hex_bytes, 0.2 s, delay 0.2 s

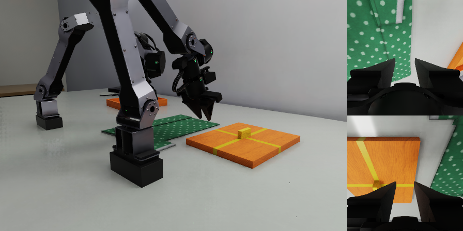R 97 171 709, 32 90 29, -67 0 75, 33. L -108 152 888, 9 86 51, -58 -37 73, 36. Camera 260, 0 23 97, 100 0 0

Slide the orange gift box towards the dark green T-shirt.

8EDA0380880D7FD8349C971EA2E9558A38387CB96C
